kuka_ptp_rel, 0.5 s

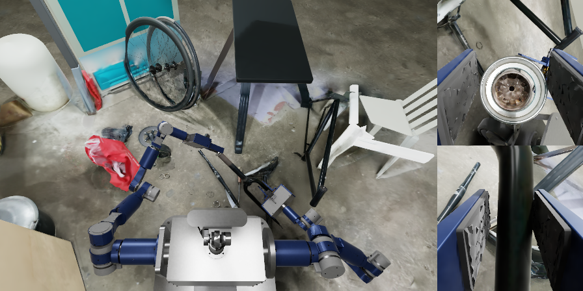R joints -116 36 79 -132 16 21 -4, 397 -253 312, 80 46 -39, 60 -65 46, 27. L joints -138 -100 114 -68 -64 85 -10, 518 -12 482, -6 -85 -53, -45 -45 77, 45. Camera -142 3 1584, 53 -1 -85, 1 -100 2

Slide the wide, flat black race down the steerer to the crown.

R: PTP_REL {A1 0.02, A2 -0.07, A3 0.13, A4 0.07, A5 0.67, A6 -0.01, A7 -0.30}
R: GRIP(0.0)
L: PTP_REL {A1 8.51, A2 1.90, A3 0.96, A4 -14.83, A5 3.68, A6 -2.09, A7 -5.36}
L: GRIP(0.0)
